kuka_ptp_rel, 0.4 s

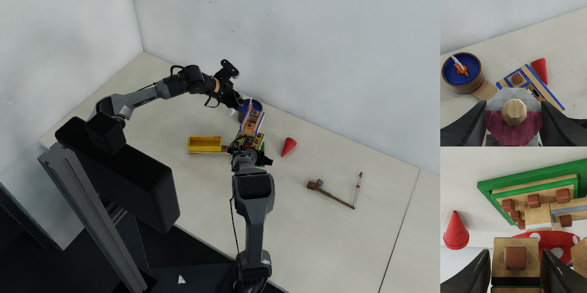R joints 38 103 -53 -82 18 -78, 386 -88 100, 70 14 -70, -19 98 0, 39. L joints -39 104 -108 13 56 -18, 411 6 321, 64 -29 -71, -42 -91 -1, 40. Camera -346 -411 1176, 51 33 -79, 53 -85 -1

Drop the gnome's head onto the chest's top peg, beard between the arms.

R: PTP_REL {A1 0.00, A2 0.01, A3 0.00, A4 1.27, A5 0.00, A6 -1.37}
R: GRIP(36.0)
L: GRIP(0.0)
